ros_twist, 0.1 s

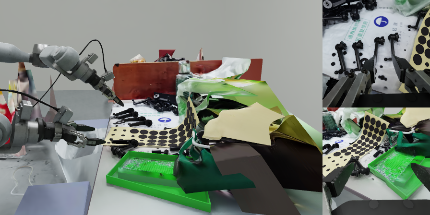R 539 -329 129, 92 26 -30, 27 -96 -2, 100. L 647 56 103, 68 7 -73, 14 -99 3, 29. Camera 519 -1175 505, 23 92 -32, 97 -25 0

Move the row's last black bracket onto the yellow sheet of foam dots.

right_twist: {linear: {x: 0.000, y: 0.000, z: 0.000}, angular: {x: 0.00, y: 0.00, z: 0.00}}
right_gripper: {position: 0.100}
left_twist: {linear: {x: -0.102, y: 0.020, z: 0.045}, angular: {x: 0.01, y: 0.09, z: -0.03}}
left_gripper: {position: 0.036}
